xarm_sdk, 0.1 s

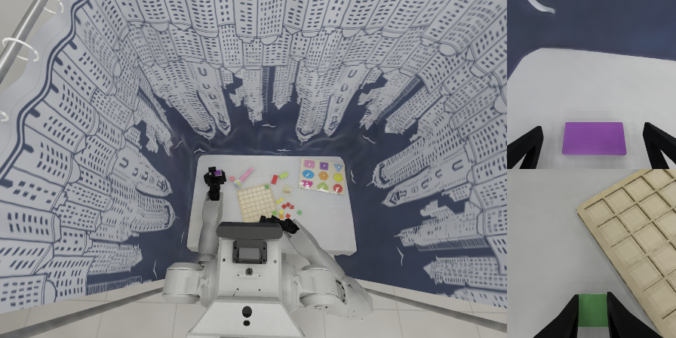R 264 -59 41, 11 63 -77, 96 -26 -8, 23. L 592 255 43, 85 15 -51, 18 -98 0, 84. Camera 77 -16 1393, 37 2 -93, 3 -100 -1
right.set_servo_cartesian([264.2, -59.4, 41.4, -174.1, -39.7, 70.8])
right.set_gripper_position(221)
left.set_servo_cartesian([591.7, 255.3, 42.7, 179.6, -59.4, 10.5])
left.set_gripper_position(796)

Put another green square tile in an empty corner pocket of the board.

right.set_servo_cartesian([280.7, -33.0, 46.5, -175.4, -40.0, 83.1])
right.set_gripper_position(179)
left.set_servo_cartesian([591.7, 253.0, 42.2, 179.5, -59.7, 10.4])
left.set_gripper_position(807)
